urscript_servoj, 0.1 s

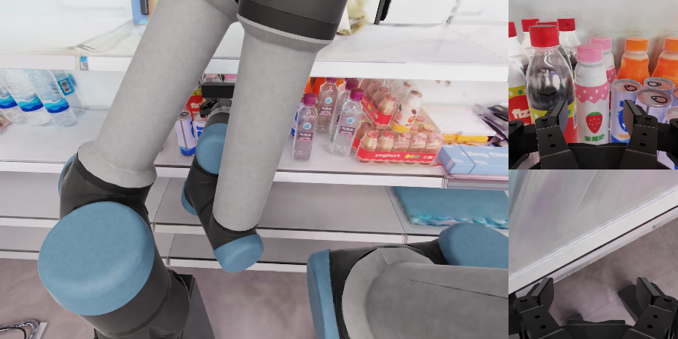R joints -171 -119 109 -94 -100 35, 320 -92 403, 27 -14 -95, -47 -89 0, 75. L joints -240 -52 156 -259 -30 -22, 463 125 164, 98 5 -21, 5 -100 -1, 51. Camera -151 39 501, 73 3 -69, 5 -100 1
servoj([-2.9932, -2.0769, 1.8959, -1.6420, -1.7530, 0.6089]) # right
rq_move(29) # right
servoj([-4.1889, -0.9053, 2.7156, -4.5176, -0.5182, -0.3783]) # left
rq_move(103) # left

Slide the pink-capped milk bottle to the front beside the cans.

servoj([-2.9940, -2.0784, 1.8919, -1.6396, -1.7520, 0.6087]) # right
rq_move(30) # right
servoj([-4.1856, -0.8927, 2.7039, -4.5074, -0.4991, -0.3910]) # left
rq_move(102) # left
